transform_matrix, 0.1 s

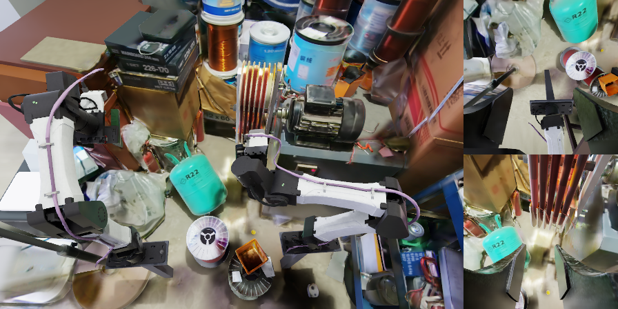R 239 -96 757, 98 2 -19, 2 -100 1, 40. L 272 350 801, 45 -2 -89, -3 -100 1, 87. Camera -195 -12 1396, 55 -4 -83, -7 -100 0
right matrix: 0.194 0.019 0.981 0.239 0.012 -1.000 0.017 -0.096 0.981 0.009 -0.194 0.757; gripper: 0.040
left matrix: 0.893 -0.032 0.448 0.272 -0.025 -0.999 -0.020 0.350 0.449 0.006 -0.894 0.801; gripper: 0.087

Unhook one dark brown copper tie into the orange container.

right matrix: 0.134 -0.058 0.989 0.265 0.000 -0.998 -0.058 -0.095 0.991 0.008 -0.134 0.737
